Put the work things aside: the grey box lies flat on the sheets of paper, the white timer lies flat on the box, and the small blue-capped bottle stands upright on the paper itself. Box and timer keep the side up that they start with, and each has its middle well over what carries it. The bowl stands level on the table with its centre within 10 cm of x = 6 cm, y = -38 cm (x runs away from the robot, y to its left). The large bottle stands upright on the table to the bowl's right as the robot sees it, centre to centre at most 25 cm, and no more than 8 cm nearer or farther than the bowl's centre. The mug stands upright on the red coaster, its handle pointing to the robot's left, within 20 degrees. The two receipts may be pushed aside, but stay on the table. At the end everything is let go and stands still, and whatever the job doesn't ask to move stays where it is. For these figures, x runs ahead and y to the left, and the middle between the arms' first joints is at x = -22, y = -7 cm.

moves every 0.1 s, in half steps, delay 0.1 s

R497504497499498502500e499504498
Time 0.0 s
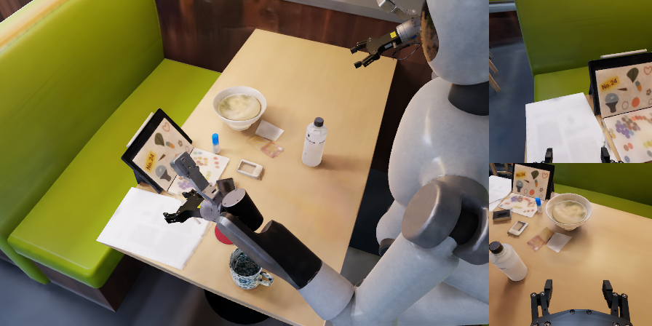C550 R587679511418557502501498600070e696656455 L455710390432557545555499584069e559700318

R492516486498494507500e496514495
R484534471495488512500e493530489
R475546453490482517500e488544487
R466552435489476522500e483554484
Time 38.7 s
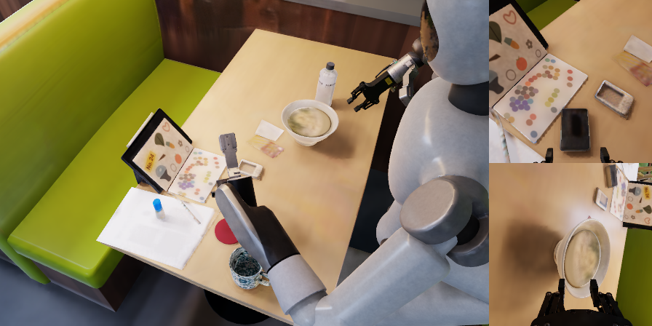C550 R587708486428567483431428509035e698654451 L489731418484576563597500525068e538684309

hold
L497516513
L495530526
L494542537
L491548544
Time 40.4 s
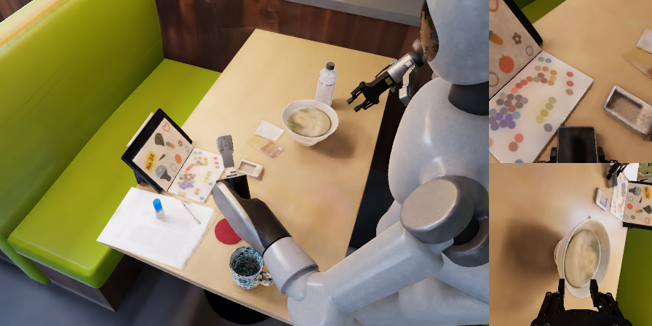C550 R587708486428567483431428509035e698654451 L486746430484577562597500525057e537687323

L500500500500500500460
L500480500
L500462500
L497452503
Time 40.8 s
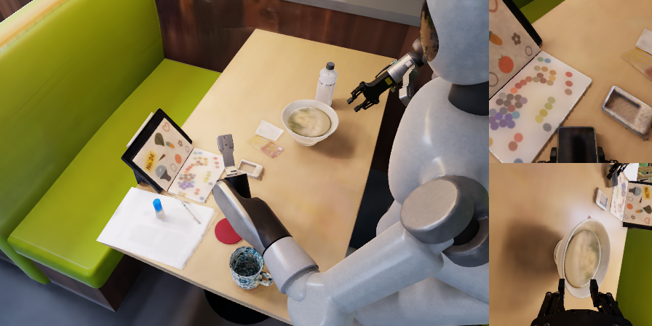C550 R587708486428567483431428509035e698654451 L487744430484577562597500525057e537686322

L496456501
L498472501
L498488499
hold
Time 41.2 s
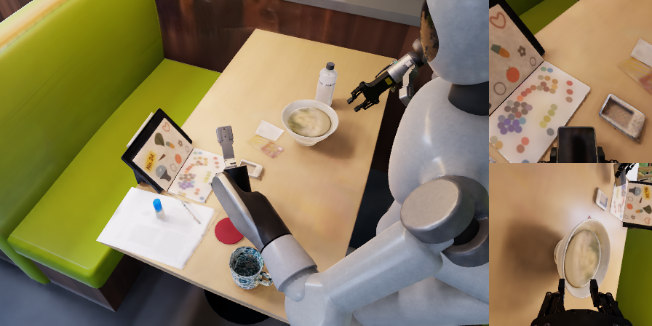C550 R587708486428567483431428509035e698654451 L486737430484577562597500525057e536685321

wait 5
L497500482500496500490
L496500464500492500490
L486504433500484500490
L478504413500478500490
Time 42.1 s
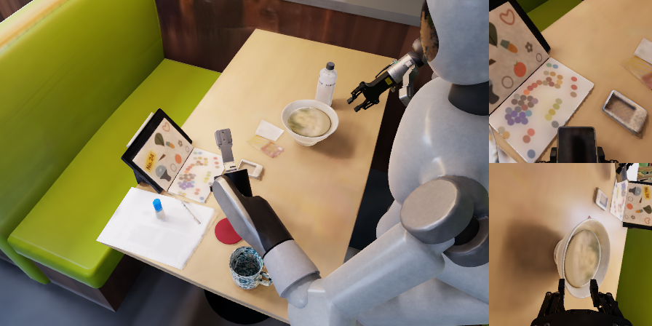C550 R587708486428567483431428509035e698654451 L485736425481576562596500529057e538686317

L460506399500474500490
L449506396499474498490
L431506399498472499490
L421504408498472501490
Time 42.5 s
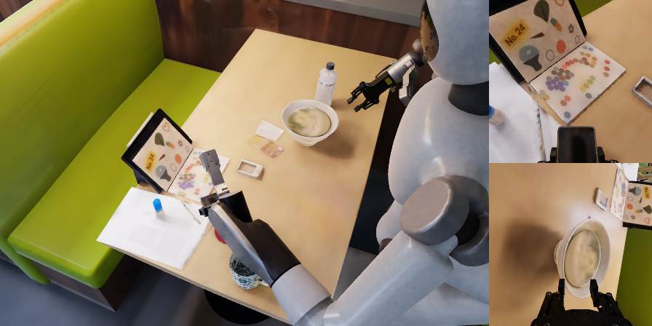C550 R587708486428567483431428509035e698654451 L476736405471576557589500546057e543686307

L411504418500470500490
L403504425500470500490e484484496
L404508452500474500490e471484516
L402510469498478501490
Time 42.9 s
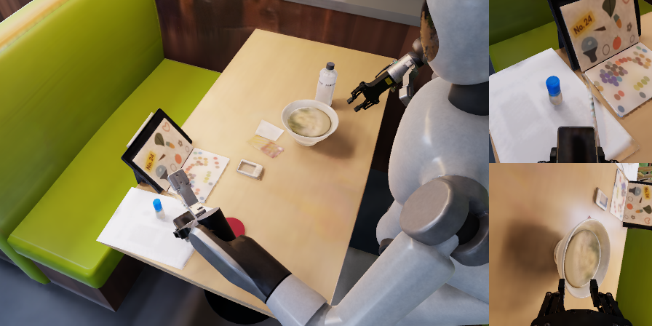C550 R587708486428567483431428509035e698654451 L457737390460577550577499563057e542685305

L440526492500486500490
L472538497500494500490
L496540499
L498530501
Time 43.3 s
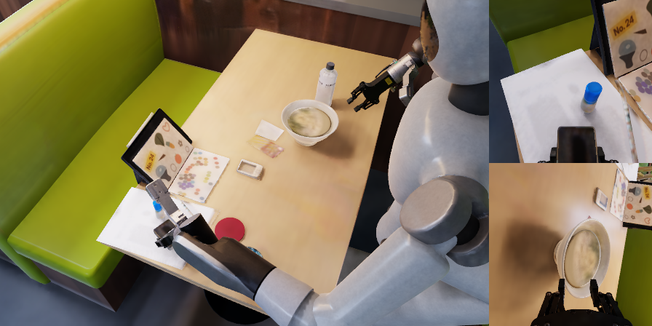C550 R587708486428567483431428509035e698654451 L447742387455577546571499570057e539684310

L501516502
L502508501
L501504502
L501504502
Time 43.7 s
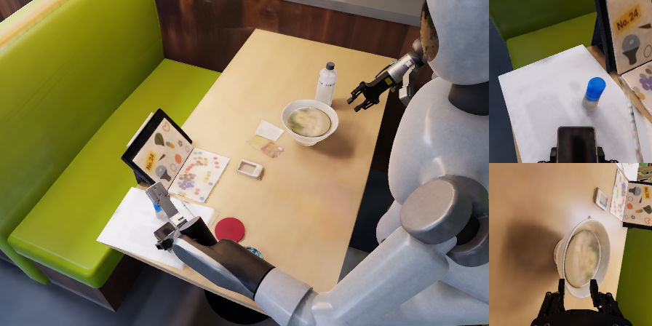C550 R587708486428567483431428509035e698654451 L446745387455577546571499570057e538684311

L501504502
hold
L502502499500500500514
L502500499500500500513
L502500499500500500511
hold
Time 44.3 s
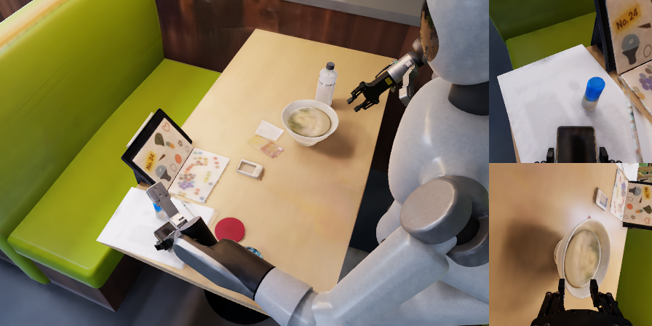C550 R587708486428567483431428509035e698654451 L446745387455577546572500570066e539684311

hold
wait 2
L499482498
L499462498
L515448519499498498500
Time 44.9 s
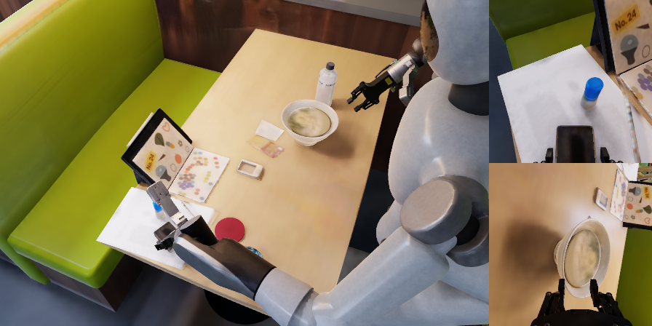C550 R587708486428567483431428509035e698654451 L447743387456577546571499570068e539685311

L533442539497496497500
L566460573496494493500
L588480594497492488500
L602490609498492486500
